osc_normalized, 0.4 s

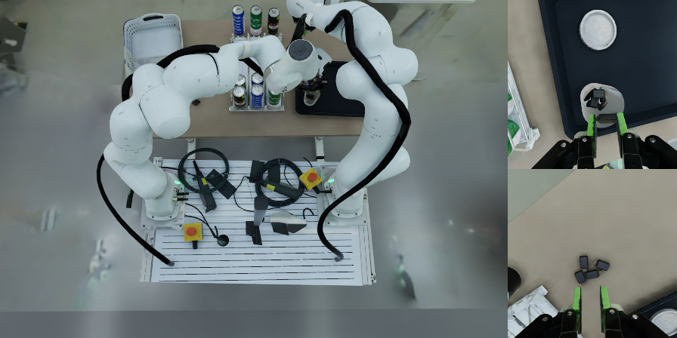R 662 -226 84, 0 0 -100, -57 -82 0, 21. L 351 -240 109, 15 -29 -95, -13 -95 27, 28. Camera -242 6 1151, 24 0 -97, -1 -100 0

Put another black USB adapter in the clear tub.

[0.000, 0.000, 0.000, 0.000, 0.000, 0.000, 0.49, 0.003, -0.004, -0.002, 0.000, -0.001, -0.005, 0.99]
